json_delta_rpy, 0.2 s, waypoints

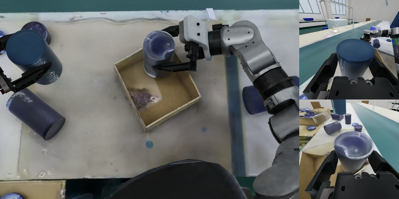R 324 -94 90, 32 89 -31, 94 -35 -2, 64. L 357 120 206, 26 -95 -18, -96 -26 2, 63. Camera 98 9 717, 21 -8 -97, -35 -94 0

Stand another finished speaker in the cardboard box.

{"right": {"position": {"x": 10.9, "y": -3.0, "z": -2.0}, "rotation": {"roll": -0.3, "pitch": 0.1, "yaw": -0.1}, "grip": 0.59}, "left": {"position": {"x": 0.0, "y": 0.0, "z": 0.2}, "grip": 0.58}}
